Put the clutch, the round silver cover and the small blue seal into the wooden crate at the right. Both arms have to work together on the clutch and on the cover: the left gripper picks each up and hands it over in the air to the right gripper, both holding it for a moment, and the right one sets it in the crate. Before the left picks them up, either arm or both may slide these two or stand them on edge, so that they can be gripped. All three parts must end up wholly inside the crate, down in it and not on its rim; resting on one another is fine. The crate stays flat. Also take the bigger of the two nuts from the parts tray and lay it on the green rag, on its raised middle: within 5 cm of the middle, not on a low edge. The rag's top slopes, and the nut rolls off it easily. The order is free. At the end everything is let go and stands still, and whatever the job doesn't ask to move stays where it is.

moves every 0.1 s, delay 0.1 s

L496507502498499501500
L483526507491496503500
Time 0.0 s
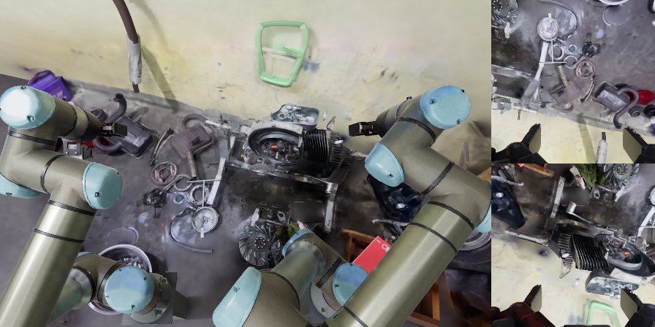C559 R586664373499587549400502495088 L401665370498588548400499497088

L463553512481493505500
L443579511472490505500
L429595501466488502500
L421604486463486498500
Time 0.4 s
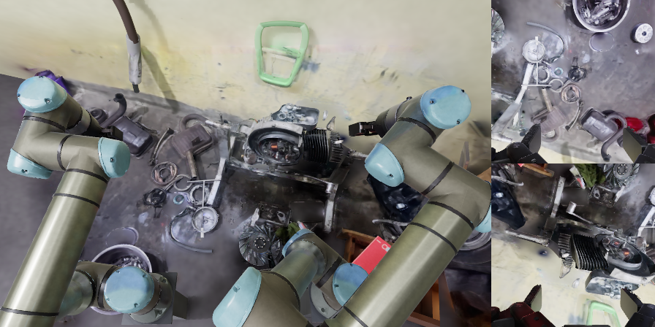C559 R586664373499587549400502495088 L387685372490596525401493489088

L422603472464486493500
L431593462469487491500
L447574461476489490500
L467547471484492493500
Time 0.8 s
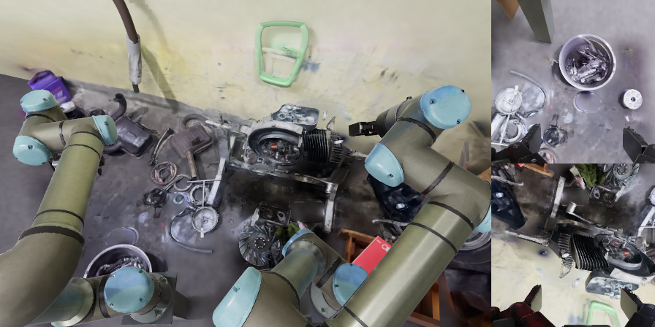C559 R586664373499587549400502495088 L361720362499598482403494475088

L486522486493496496500
L497505497
hold
hold
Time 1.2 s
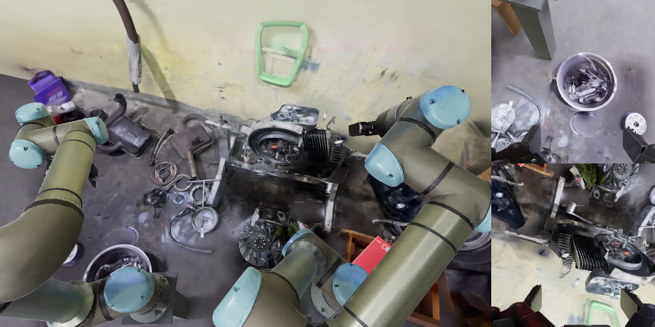C559 R586664373499587549400502495088 L355729356505596473404497471088

hold
L497501502
L491506509500496500500
L480513519501490501500
L468522528501484501500
L456531534502480501500
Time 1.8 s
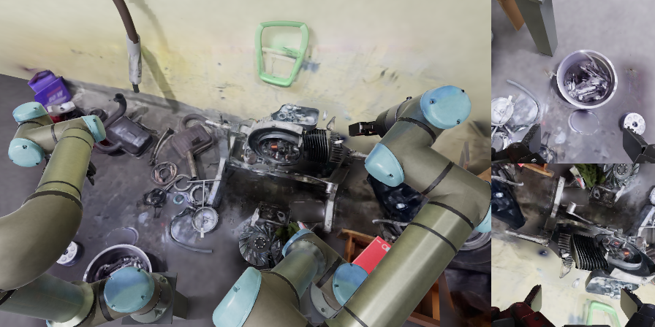C559 R586664373499587549400502495088 L351732360506596474407496464088

L444542538502476501500
L433554538502473502500
L422567534502470502500
L413580527502467502500
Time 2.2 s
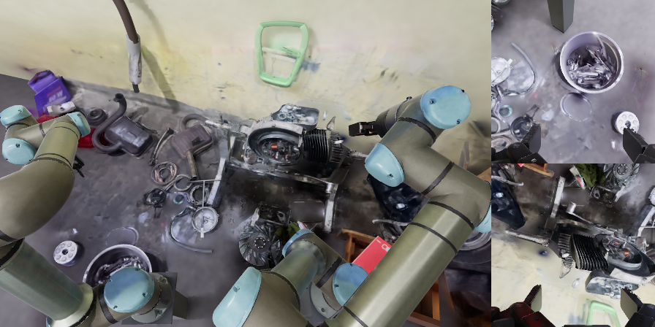C559 R586664373499587549400502495088 L330747372512597479422496438088

L406592516502465502500
L404602504502464502500
L404612490502464502500
L409619477502464502500
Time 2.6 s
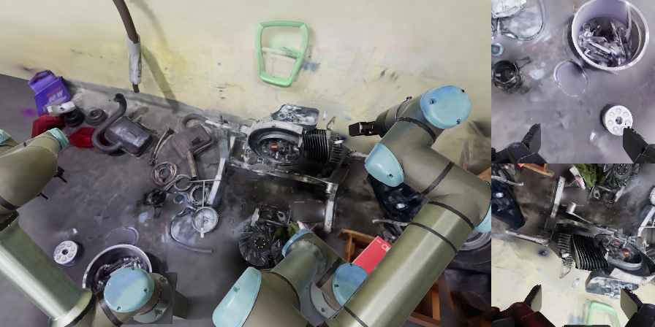C559 R586664373499587549400502495088 L296780376516598488456496410088

L416623463501464501500
L426622452501466501500
L438619445501467501500
L451613441502470501500
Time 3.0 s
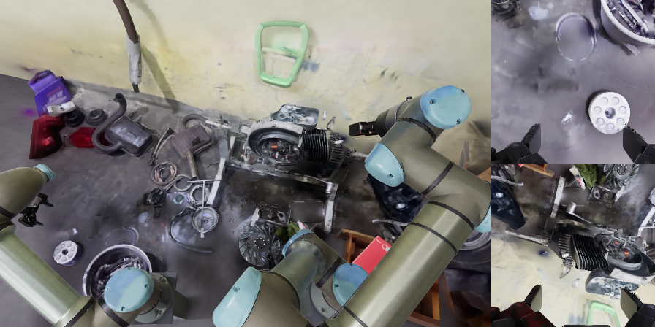C559 R586664373499587549400502495088 L267823362518598497498497400088

L464603441502473500500
L474590444501477500500
L484574452501481500500
L491555463500486500500
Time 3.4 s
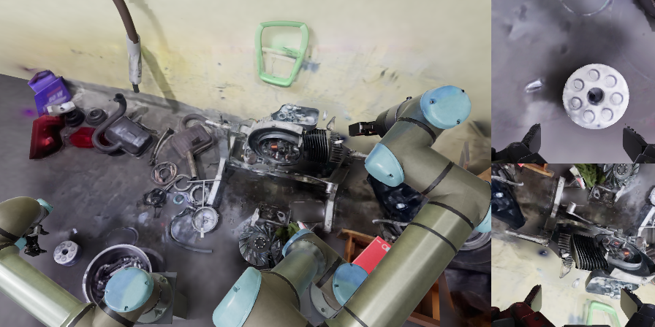C559 R586664373499587549400502495088 L255859341516599505531499405088

L496534477501492500500
L498515490500496500500
L500505497
hold
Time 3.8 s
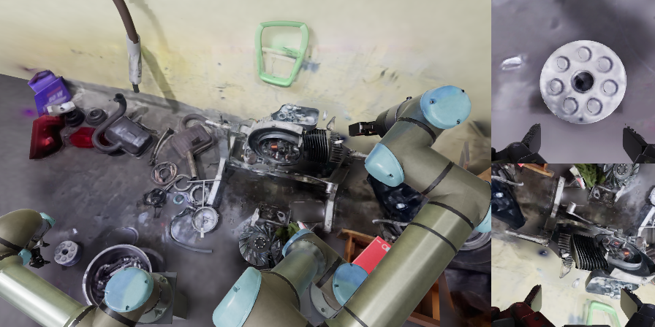C559 R586664373499587549400502495088 L253870333516599507540500408088

hold
hold
R500500500500500500460 L500505499
R500500500500500500460 L500508499
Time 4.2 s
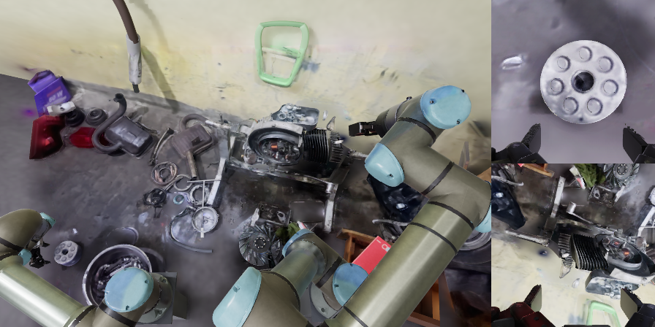C559 R586664373499587549400502495087 L253870333516599507541500409088

R500500500500500500460 L499512499
R500500500500500500460 L500514498
R500500500500500500460 L499516497500499500495
R500500500500500500460 L499517497500499500495
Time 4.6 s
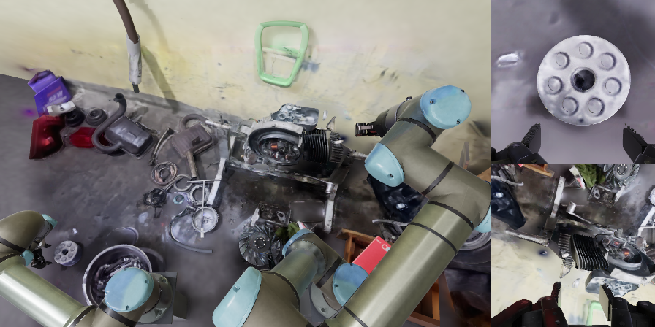C559 R586664373499587549400502495040 L253874333516599507541500409087

R500500500500500500467 L499516498500499500493
R500500500500500500481 L500516498
R500500500500500500493 L502516499
L503516500
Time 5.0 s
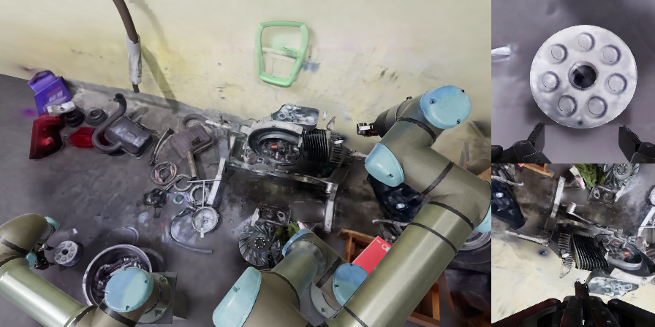C559 R586664373499587549400502495000 L253880332516599507541500409080

L504513501
L504511502
L508507504
L512505506
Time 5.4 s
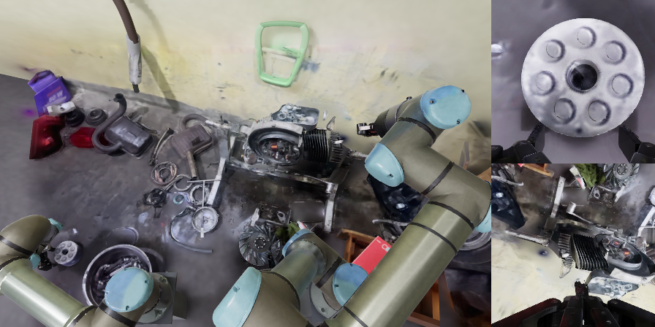C559 R586664373499587549400502495000 L254885332516599507542500409080

L513502506
L511499506
L512499506
L513499507
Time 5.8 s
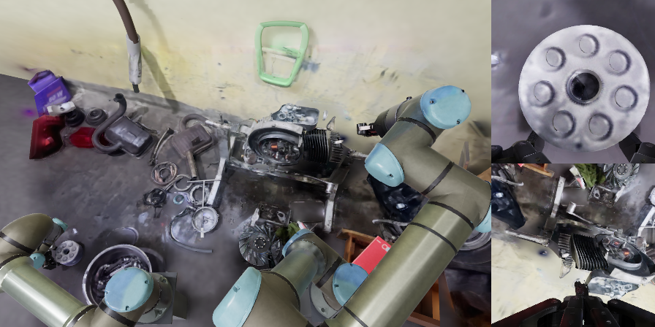C559 R586664373499587549400502495000 L259886334516599507542500409081

L512498507
L512498507
L513498507
L513499507
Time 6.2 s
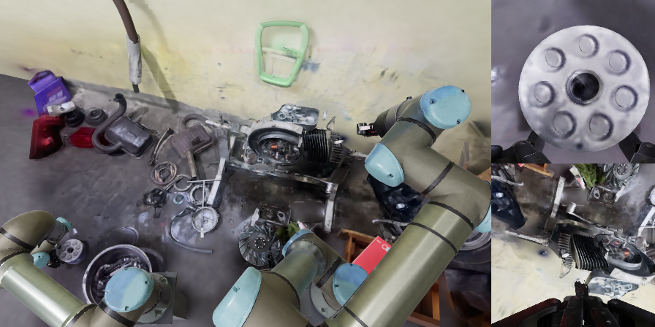C559 R586664373499587549400502495000 L263886336516599507542500409081

L513499507
L513499507
L513498507
L513498507
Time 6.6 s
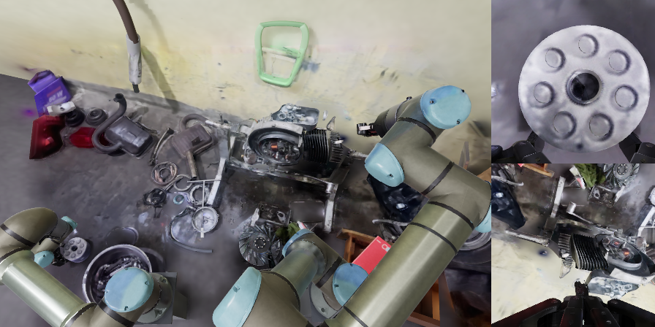C559 R586664373499587549400502495000 L268886338516599507542500409081

L512498507
L512499507
L513499507
L513499507
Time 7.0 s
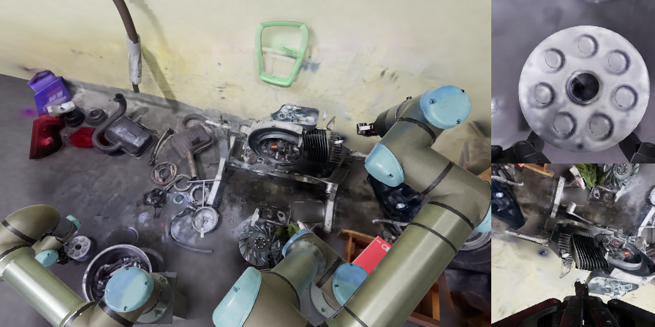C559 R586664373499587549400502495000 L272886340516599507542500409081

L513499507
L513498506
L513499507
L513498507
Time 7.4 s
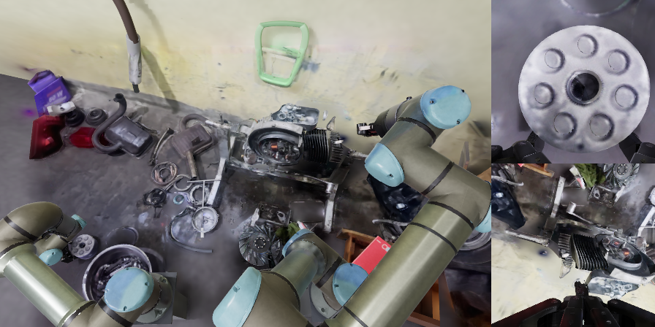C559 R586664373499587549400502495000 L277886342516599507542500409081

L512499507
L513498507
L513499507
L513499507
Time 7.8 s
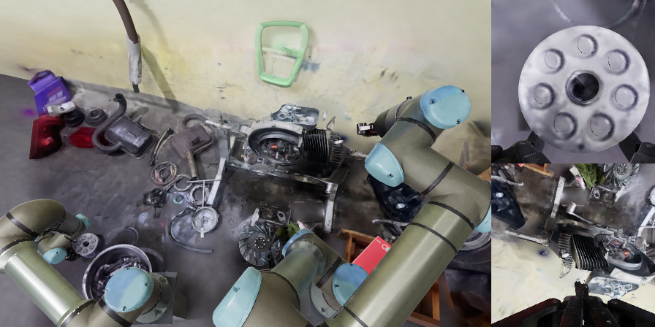C559 R586664373499587549400502495000 L281886344516599507542500409081

L512499506
L508498504
L508498505
L507498505
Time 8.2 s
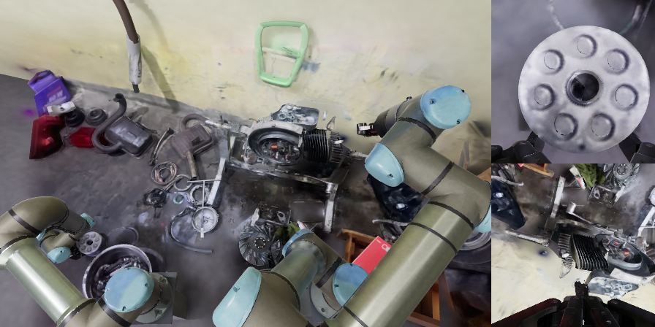C559 R586664373499587549400502495000 L285886346516599507542500409081

L508499505
L508499504
L508499504
L508499505
